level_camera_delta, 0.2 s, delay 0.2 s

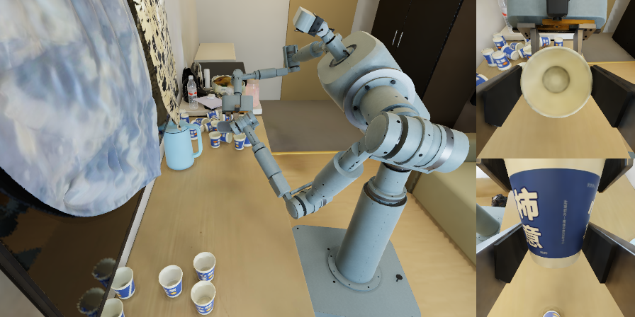R -5 615 1155, -1 67 -74, -100 0 2, 57. L -6 573 1115, 2 43 90, 100 -1 -1, 73. Camera 813, 0 57 83, 100 0 0

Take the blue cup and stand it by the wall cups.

R500500500500500500526 L500500500500500500494
